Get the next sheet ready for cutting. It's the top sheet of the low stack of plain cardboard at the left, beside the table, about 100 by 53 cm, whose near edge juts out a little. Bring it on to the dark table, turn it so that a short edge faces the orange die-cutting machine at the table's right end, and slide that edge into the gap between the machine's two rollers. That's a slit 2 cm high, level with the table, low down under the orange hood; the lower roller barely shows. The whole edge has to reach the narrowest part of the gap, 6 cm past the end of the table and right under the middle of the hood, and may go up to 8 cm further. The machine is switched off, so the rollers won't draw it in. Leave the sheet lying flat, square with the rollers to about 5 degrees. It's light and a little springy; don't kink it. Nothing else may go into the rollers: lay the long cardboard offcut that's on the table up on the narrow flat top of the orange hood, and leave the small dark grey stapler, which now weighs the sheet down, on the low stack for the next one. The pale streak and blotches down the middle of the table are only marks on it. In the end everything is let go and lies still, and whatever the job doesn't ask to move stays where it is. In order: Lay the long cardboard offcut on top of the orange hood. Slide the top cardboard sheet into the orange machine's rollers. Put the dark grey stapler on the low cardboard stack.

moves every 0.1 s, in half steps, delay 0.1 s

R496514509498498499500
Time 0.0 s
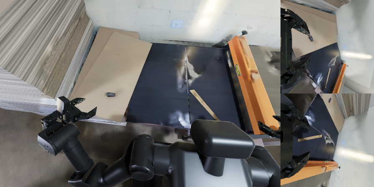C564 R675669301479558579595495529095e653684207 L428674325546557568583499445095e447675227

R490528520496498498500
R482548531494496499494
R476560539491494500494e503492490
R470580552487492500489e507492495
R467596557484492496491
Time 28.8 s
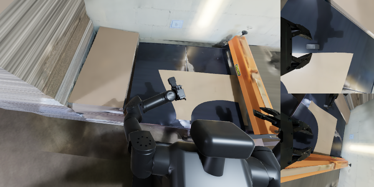C564 R702699322481566573597500525054e659686224 L561744366489594532595500531061e492677305

hold
L497512501
L498524504
L497540501
L501550498e505498503
L501552494e505496503
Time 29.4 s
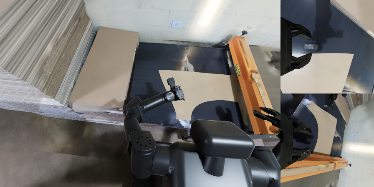C564 R702699322481566573597500525054e659686224 L560749367489594533595500532061e492677305

L498542499
L503534499
L504530497
L503518495
L502508496
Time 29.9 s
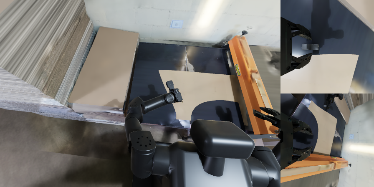C564 R702699322481566573597500525054e659686224 L560758367489594533595500531061e494678305

L504502497
L504502497
L504502497
L504502497
L504502497
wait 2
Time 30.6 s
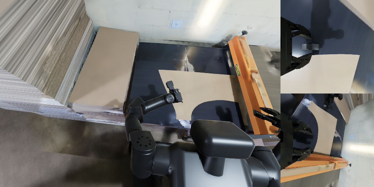C564 R702699322481566573597500525054e659686224 L560759367489594532595500531061e494678305

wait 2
L500500500500500500460
L500500500500500500460
L500500500500500500460
L500500500500500500475
L498500499500500500480
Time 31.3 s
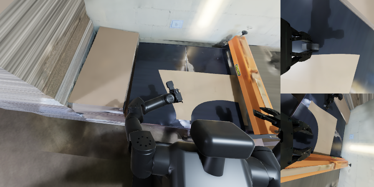C564 R702699322481566573597500525054e659686224 L560759367489594532595500531030e494678305

L498500499500500500480
L498500499500500500480
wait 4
L500486500
L500472500
L496436504
L488406510
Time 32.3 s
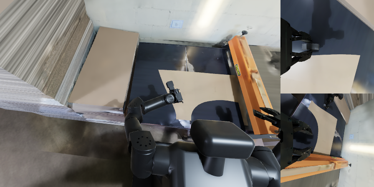C564 R702699322481566573597500525054e659686224 L559756365488594531595501531031e491677304

L442424518
L400458517
L366486514e388464482
L370492509e394462476
L371492512
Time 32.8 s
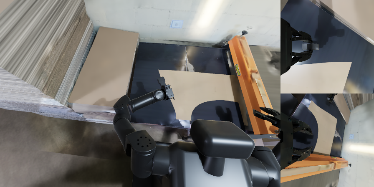C564 R702699322481566573597500525054e659686224 L538745366489594531595500531031e472671303

L371492512
L370494509
L369494508
L368494510
L368494510
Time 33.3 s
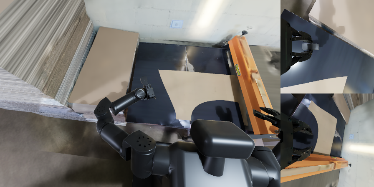C564 R702699322481566573597500525054e659686224 L506745368490594532595500531031e451661293

L367494512
L365494511
L365494511e464472460
L362492512e471476463
L365494511
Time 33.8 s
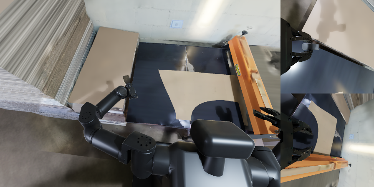C564 R702699322481566573597500525054e659686224 L473745369490594532595500530031e439651283

L361496509
L365494511
L369490513
L400508513
L428528511
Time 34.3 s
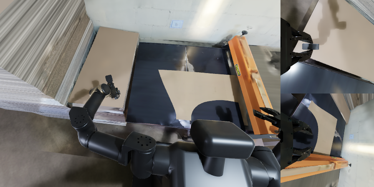C564 R702699322481566573597500525054e659686224 L437746371489594532595501531031e436647280

L469542505
L494546504
L503540504e513530506
L502534501e512528504
L504516502
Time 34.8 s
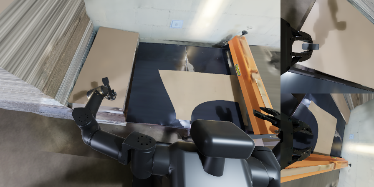C564 R702699322481566573597500525054e659686224 L434756371489594532595501531031e438650281

L501504503
L501496507
L501496507
L501496507
L501496507
L500496504
L500498504
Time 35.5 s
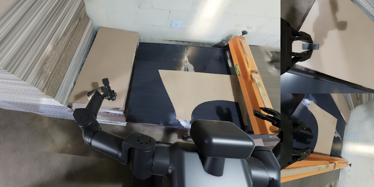C564 R702699322481566573597500525054e659686224 L434757371489594532595500531030e439652282

L501498503
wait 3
L501502503
L502504501
L500506500
L499510497
L499512497
L498512495
L498512495
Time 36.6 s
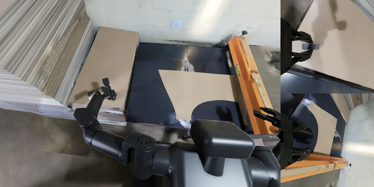C564 R702699322481566573597500525054e659686224 L434758372489594533595500531030e439653282

L498512495
L498514495
L498514495
L498514495
L500500500500500500490
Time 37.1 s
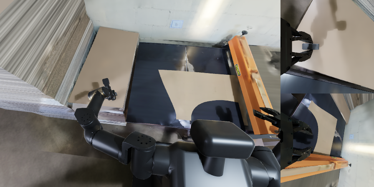C564 R702699322481566573597500525054e659686224 L434759373489594534595500531031e439653283

L500500500
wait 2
L499502497
L499502497
hold
L501502498500500500504
hold
L499502497500500500490
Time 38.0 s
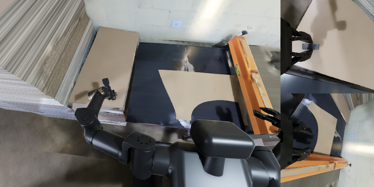C564 R702699322481566573597500525054e659686224 L434759373489594534595500531031e440653283

hold
L501502498500500500504
L501502498500500500514
L501502498500500500511
L501500498500500500508
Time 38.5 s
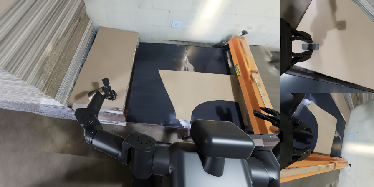C564 R702699322481566573597500525054e659686224 L434759373489594534595499531035e440653283

L498500499
hold
hold
hold
L498496499500500500513
L498494499500500500513
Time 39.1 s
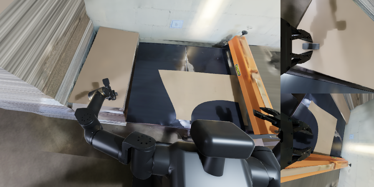C564 R702699322481566573597500525054e659686224 L434759373490594534595499531041e439653282

L500480500500500500512
L504468502500500500507
L502438501500500500506
L503412499
L502394483
